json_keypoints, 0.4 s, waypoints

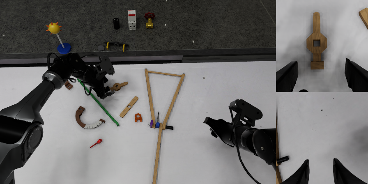R 259 -287 125, 41 2 -91, -49 -84 -24, 28. L 482 83 48, 16 -42 -89, -93 -37 1, 61. Camera 91 -23 710, 48 -2 -88, -5 -100 0
{"right": {"points": [209.5, -290.1, 234.5, 270.8, -267.4, 131.1, 247.4, -307.4, 119.5]}, "left": {"points": [463.7, 133.7, 155.1, 444.6, 67.7, 48.6, 520.1, 97.9, 47.4]}}

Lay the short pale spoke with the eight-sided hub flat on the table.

{"right": {"points": [209.5, -290.2, 234.5, 270.8, -267.4, 131.1, 247.3, -307.4, 119.4]}, "left": {"points": [467.2, 133.2, 166.8, 452.1, 62.4, 62.8, 527.3, 93.6, 62.5]}}
